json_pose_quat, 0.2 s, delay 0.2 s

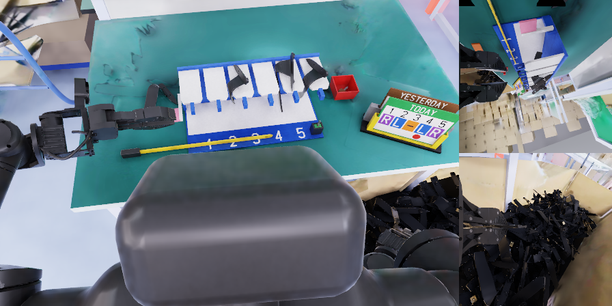R 189 -555 -120, 26 -66 -70, -69 38 -61, 4. L 453 114 179, 23 -94 -26, -23 -32 92, 24. Camera 5 4 775, 50 -4 -87, -7 -100 0
{"right": {"position": [0.189, -0.555, -0.120], "rotation": [0.029, 0.405, -0.829, 0.385], "gripper": 0.004}, "left": {"position": [0.453, 0.114, 0.179], "rotation": [0.584, 0.794, -0.026, 0.164], "gripper": 0.024}}

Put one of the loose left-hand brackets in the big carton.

{"right": {"position": [0.189, -0.556, -0.129], "rotation": [0.029, 0.406, -0.829, 0.383], "gripper": 0.000}, "left": {"rotation": [0.585, 0.794, -0.025, 0.164], "gripper": 0.025}}
